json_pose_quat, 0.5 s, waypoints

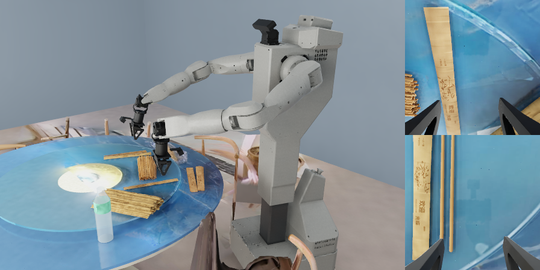R 751 -376 123, 28 3 -96, 5 -100 -1, 60. L 695 132 120, 2 1 -100, -3 100 1, 59. Base. Camera 1005 1731 891, -29 -89 -34, -95 31 0
{"right": {"position": [0.751, -0.376, 0.123], "rotation": [0.011, -0.990, -0.026, -0.139], "gripper": 0.060}, "left": {"position": [0.695, 0.132, 0.120], "rotation": [0.012, -0.016, 1.000, 0.005], "gripper": 0.059}, "base": [0.000, 0.000, 0.000]}

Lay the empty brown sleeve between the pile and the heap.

{"right": {"position": [0.756, -0.376, 0.131], "rotation": [0.009, -0.989, -0.024, -0.147]}, "left": {"position": [0.699, 0.132, 0.129], "rotation": [0.018, -0.018, 1.000, 0.003], "gripper": 0.060}}
